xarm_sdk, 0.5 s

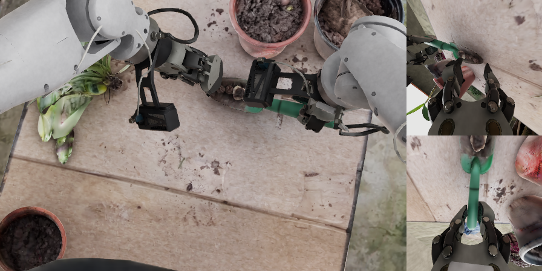R 472 -108 59, -6 18 -98, 100 -1 -6, 23. L 486 66 51, 1 -64 -77, -1 77 -64, 45. Camera 202 -6 1024, 19 5 -98, 25 -97 0
right.set_servo_cartesian([472.1, -108.1, 59.0, -176.6, -10.3, 89.0])
right.set_gripper_position(163)
left.set_servo_cartesian([485.6, 66.4, 51.0, -140.3, -0.1, -179.2])
left.set_gripper_position(314)

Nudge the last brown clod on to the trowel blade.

right.set_servo_cartesian([471.6, -110.2, 61.6, -176.6, -11.9, 88.9])
right.set_gripper_position(0)
left.set_servo_cartesian([486.8, 81.6, 59.4, -140.3, -0.2, -180.3])
left.set_gripper_position(317)
